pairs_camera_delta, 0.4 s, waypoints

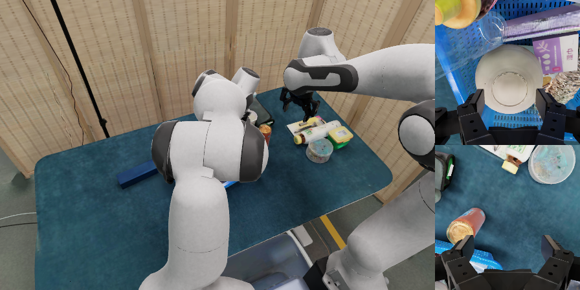R 289 -115 1085, 0 63 77, 76 51 -41, 75. L -24 -10 1141, -40 68 61, 52 72 -46, 57. Camera 1035, 0 -63 -77

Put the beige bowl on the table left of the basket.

R: position x=+0 y=+0 z=+0 rotation rx=+0.0 ry=-0.1 rz=+0.0 grip=-1 | L: position x=-15 y=+23 z=+19 rotation rx=+1.0 ry=+0.7 rz=+0.1 grip=-1
